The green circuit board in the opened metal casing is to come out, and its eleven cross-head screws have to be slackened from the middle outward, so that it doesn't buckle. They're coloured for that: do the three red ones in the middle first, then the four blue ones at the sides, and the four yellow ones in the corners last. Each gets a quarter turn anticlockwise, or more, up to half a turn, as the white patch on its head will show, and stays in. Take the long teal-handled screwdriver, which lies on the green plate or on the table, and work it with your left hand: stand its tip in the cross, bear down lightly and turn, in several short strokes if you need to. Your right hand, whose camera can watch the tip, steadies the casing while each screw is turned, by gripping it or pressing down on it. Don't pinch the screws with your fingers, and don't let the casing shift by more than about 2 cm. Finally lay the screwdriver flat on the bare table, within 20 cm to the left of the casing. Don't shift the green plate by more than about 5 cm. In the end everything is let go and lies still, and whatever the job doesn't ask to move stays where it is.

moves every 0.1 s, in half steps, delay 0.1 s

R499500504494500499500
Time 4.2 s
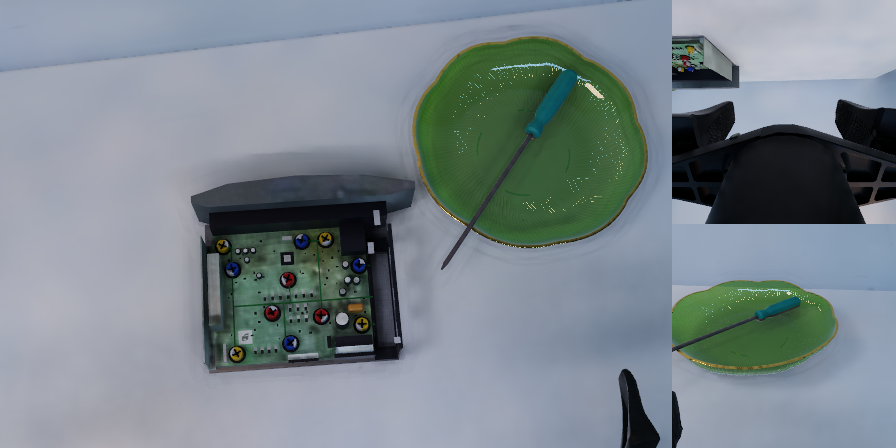C571 R577699289485525596599497516100 L437705269495545589400500495100

R499500506490500501500
R498496516476500499500
R497488524468502500500
R495484536462502499500
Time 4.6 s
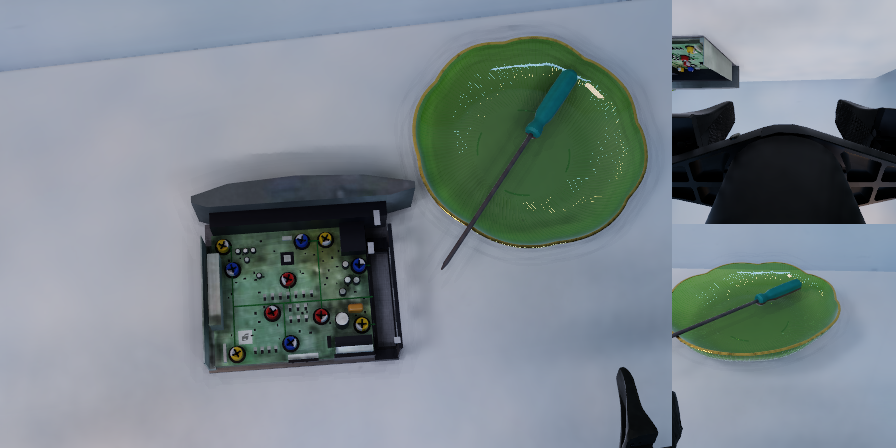C571 R577700290485536592599499516100 L437705269495545589400500495100

R495488542458504501500
R493492554455506502492
R492492563453508504492
R488492575455510506491
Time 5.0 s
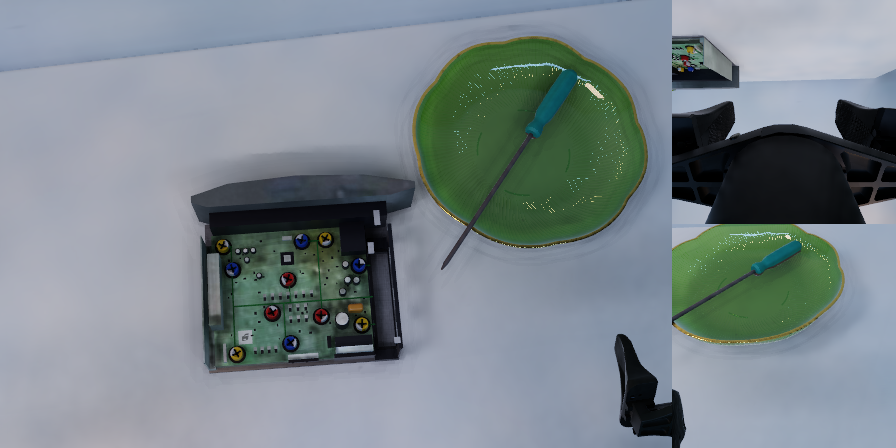C571 R575698297487557581599504513093 L437705269495545589400500495100

R489494583457514507495
R494498564469512504500
R494502564473514507493
R493504570473512505493
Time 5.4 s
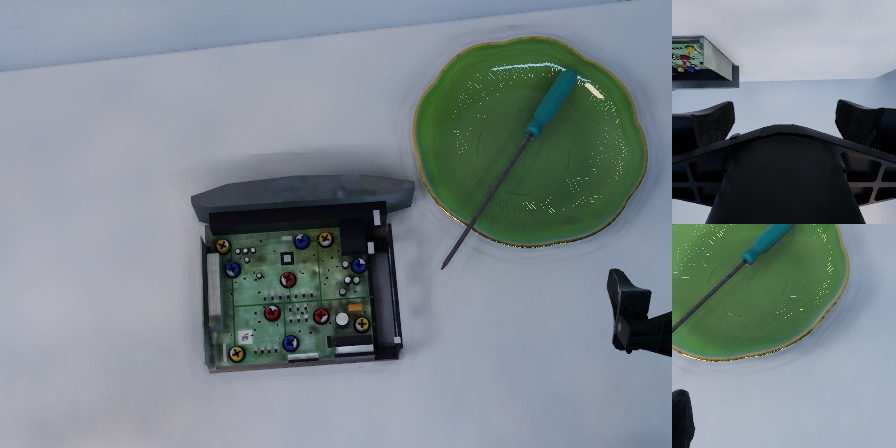C571 R573696308489571570599510505087 L437705269495545589400500495100

R490502575473514507500
R490504579475516507493
R488508581475518509493
R489508583476518511500
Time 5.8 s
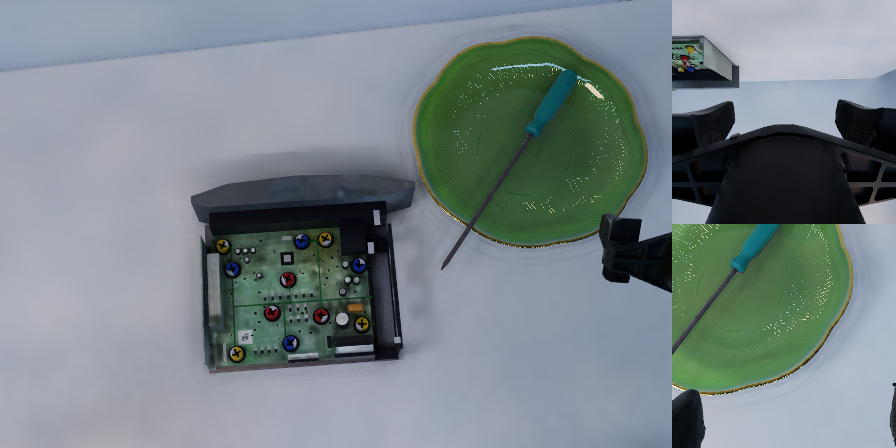C571 R572697320492580559599513496078 L437705269495545589400500495100

R487512585476520511492
R487516585476520511492
R489518585478522511495
R495514556485516508500
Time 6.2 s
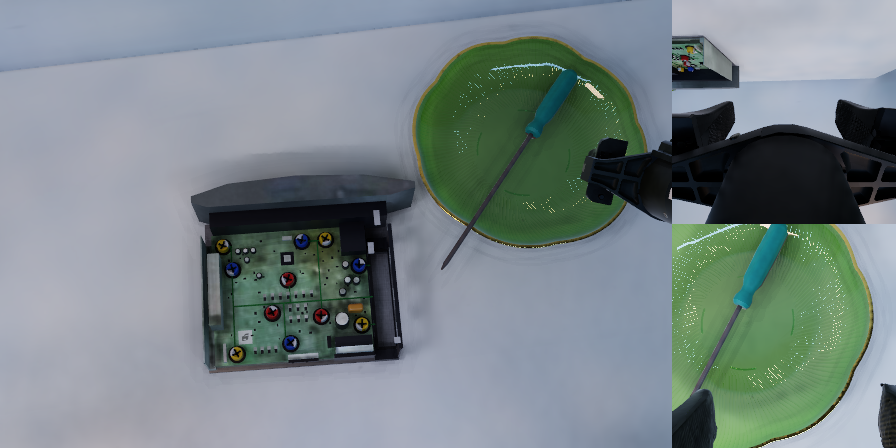C571 R568699337493587549597518482068 L437705269495545589400500495100

R495516556485516508491
R496520564483520508492
R494524576481522510500
R495530574478526511491
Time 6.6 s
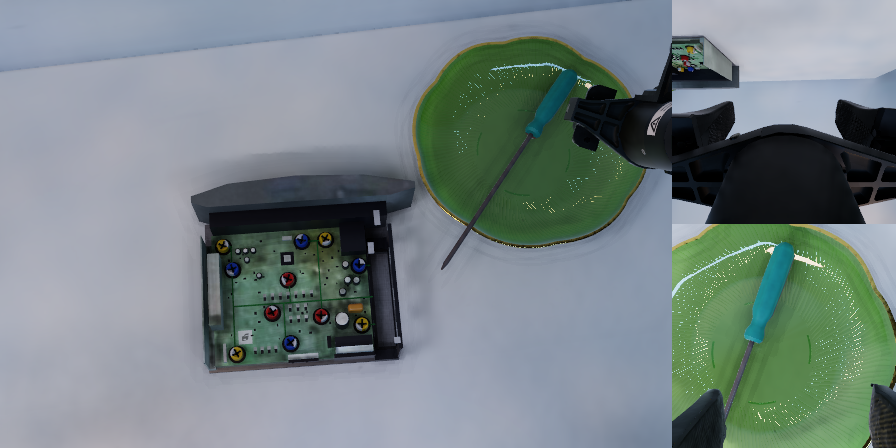C571 R566701346493590543595520474061 L437705269495545589400500495100

R496532564478526511491
R497530554481524510495
R501524538485518508500
R502522529487518506491
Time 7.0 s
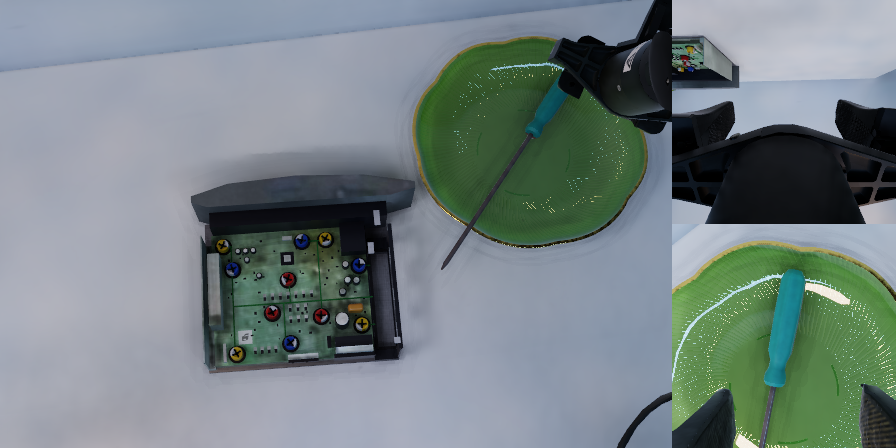C571 R564705357493593535589522460052 L437705269495545589400500495100

R503520523487516506491
R503520521487516506495
R504518515487514504500
R504516513489512505500
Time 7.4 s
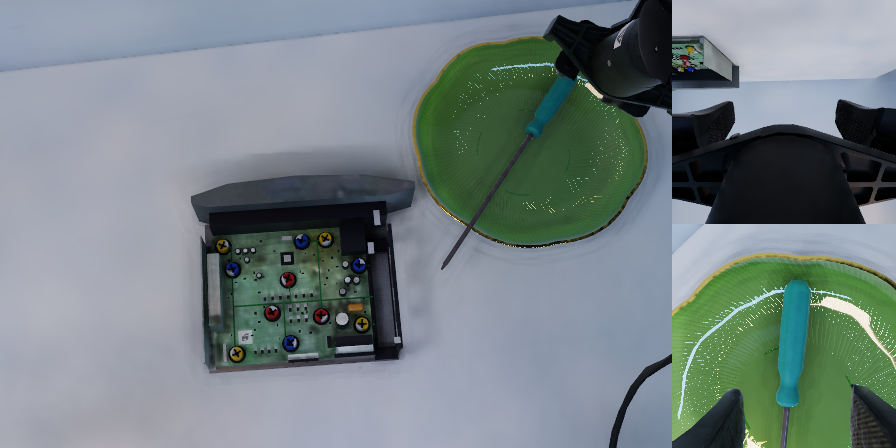C571 R564708361493595530585522452044 L437705269495545589400500495100

R505514511490510503500
R505516509490510503500
R507516509490512503500
R507514505492510503500
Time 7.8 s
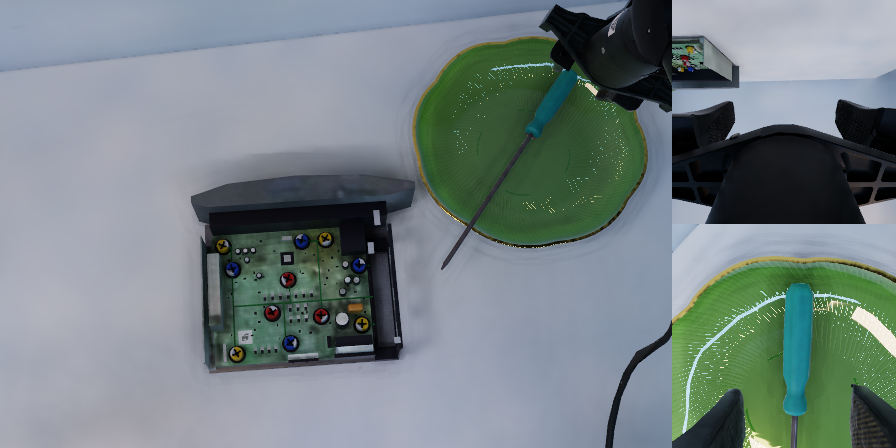C571 R563711363493596526582521447044 L437705269495545589400500495100

R508510503494508501500
R508506501496504501500
R506504499
R506502499
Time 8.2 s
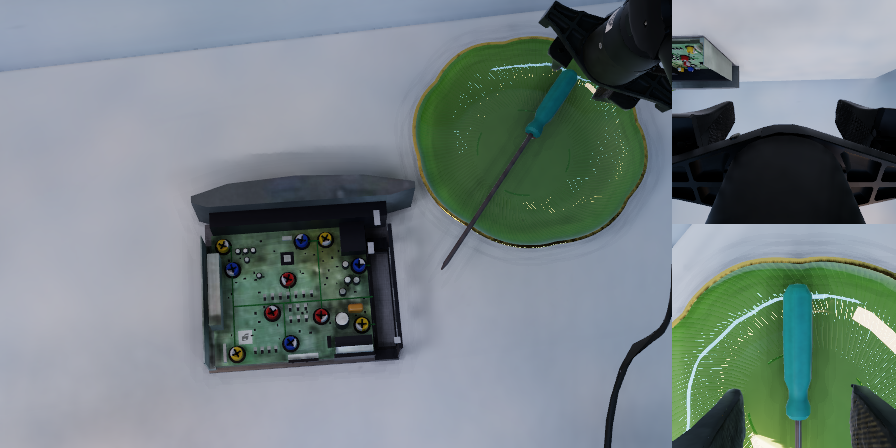C571 R563711364492597524580520444044 L437705269495545589400500495100

R508502499
R506502499
R504502501
hold
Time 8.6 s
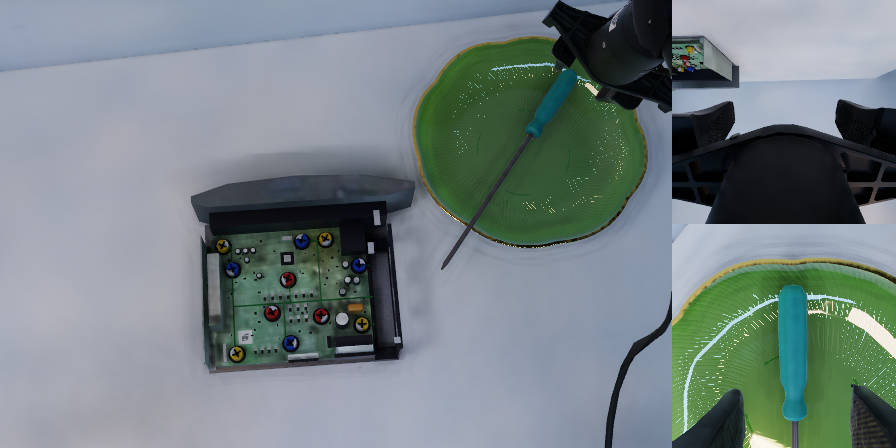C571 R564712364492597523580520443044 L437705269495545589400500495100

hold
hold
hold
R502516512500500498491
R503534525500498498492
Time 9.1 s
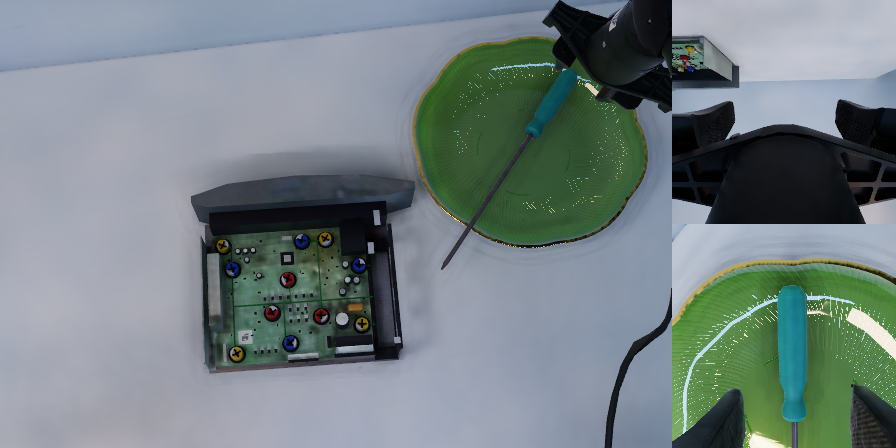C571 R564712364492597523580520443040 L437705269495545589400500495100

R506558535499498496490
R505566539499498494494
R504552535501496494500
R503542527501496494500
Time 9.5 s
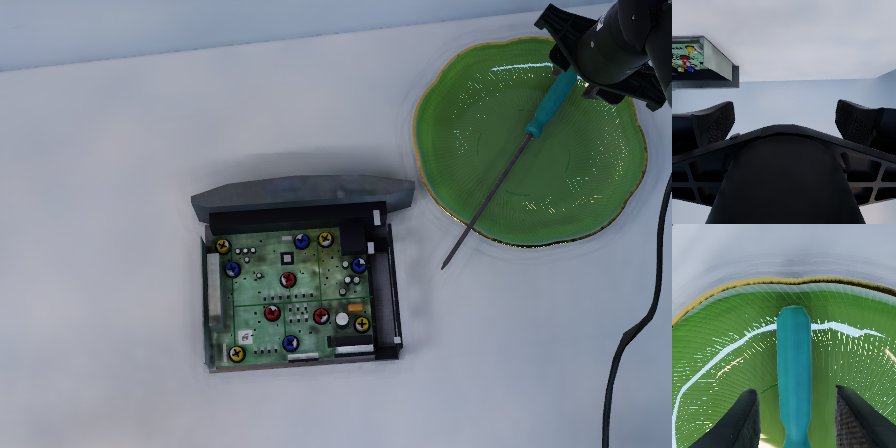C571 R564722368494598520580517443031 L437705269495545589400500495100

R501536522503496492500
R502534518503496492500
R500522514503496494500
R496518514
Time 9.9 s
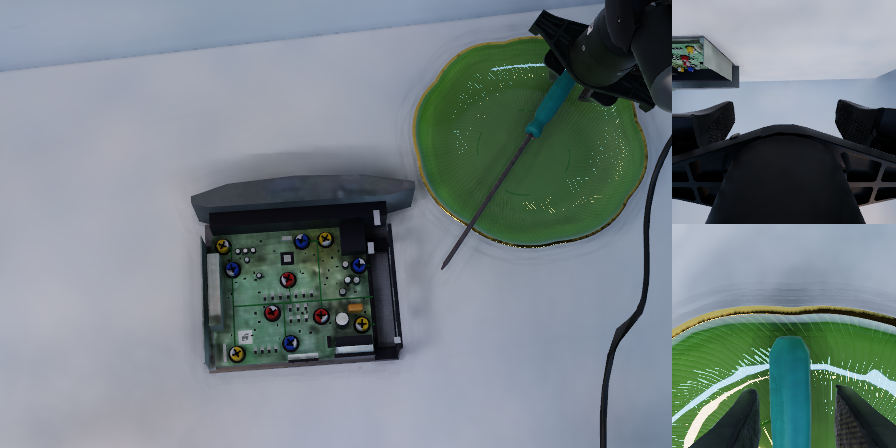C571 R565728370496598518581514443031 L437705269495545589400500495100

R494514513
R494514513
R495516511502498496500
R495516511502498496500
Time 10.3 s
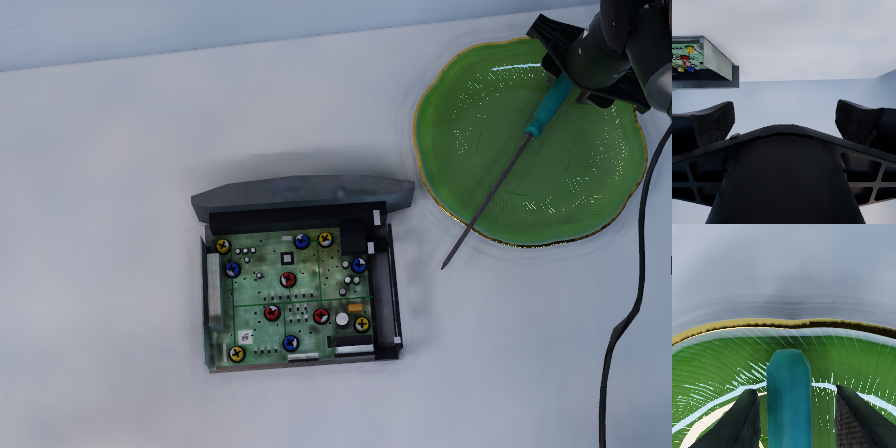C571 R565731371496598518581514443031 L437705269495545589400500495100

R495512509504498497500
R495510509504498497500
R495510509504498497500
R495510505502498496470
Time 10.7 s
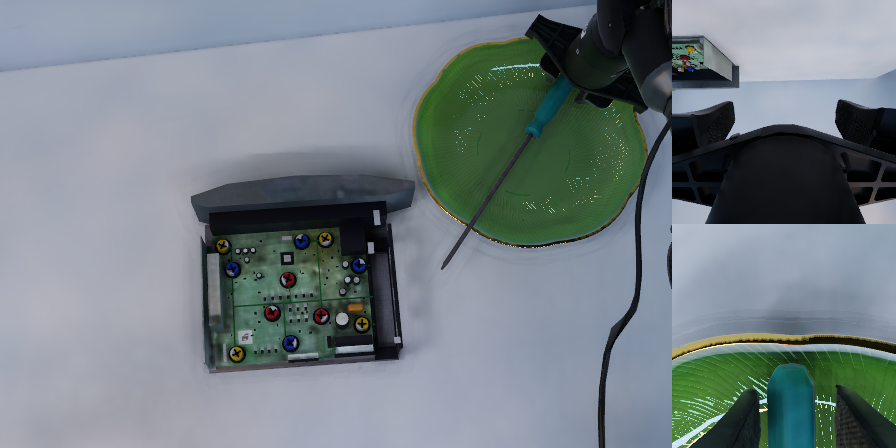C571 R566733372497598518581513443031 L437705269495545589400500495100

R495506505502496496470
R496504503502496498481
R496504503502496498481
R496504503502498498481
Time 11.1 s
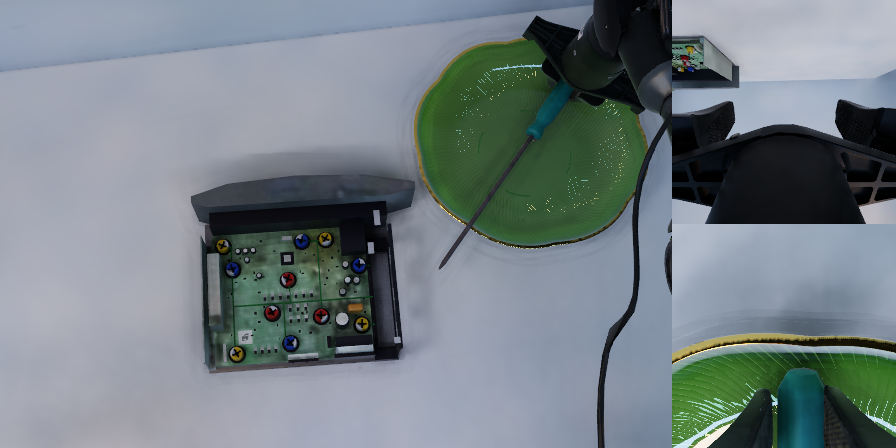C571 R565733372497598519581513443020 L437705269495545589400500495100

R494504503
R496502503
R499502504
R499502504
R498502504
R499502504
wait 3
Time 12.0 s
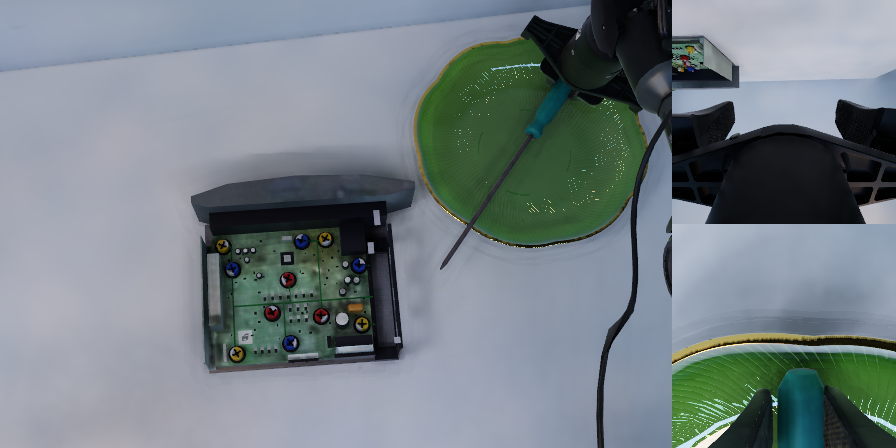C571 R565733372497598519581513443020 L437705269495545589400500495100

R500488498
R502472498502500500490
R501444494504500501490
R501416490506500501490
R502408488506500501490
R500398484508500501490
R499394480508500503490
